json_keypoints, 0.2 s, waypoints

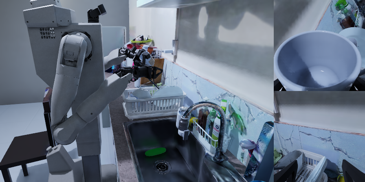R 449 -164 573, 90 44 -3, 43 -90 -2, 66. L 446 121 580, 70 -69 -19, -58 -39 -72, 78. Camera 168 -1190 826, 14 93 -34, 99 -15 0
{"right": {"points": [340.7, -216.1, 575.8, 430.1, -125.3, 573.3, 467.4, -202.5, 571.9]}, "left": {"points": [362.3, 203.3, 602.0, 418.1, 101.3, 544.3, 474.8, 139.9, 614.9]}}

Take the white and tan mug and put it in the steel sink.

{"right": {"points": [345.7, -200.3, 592.5, 433.2, -109.0, 593.0, 470.4, -179.3, 592.1]}, "left": {"points": [375.8, 169.9, 617.4, 446.9, 77.5, 576.7, 476.3, 98.3, 622.4]}}
